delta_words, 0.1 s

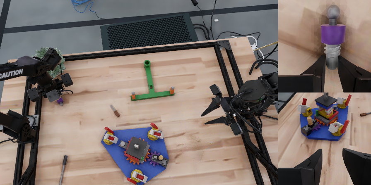R 223 717 223, -79 55 -27, -32 0 95, 27. L -385 868 389, 0 100 0, -88 -1 -47, 13. Camera 884, -1 91 41, 100 2 0

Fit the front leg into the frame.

R left 9 up 13 away 2 tipaway 3 tipright 1 open 15 L up 9 away 1 close 10
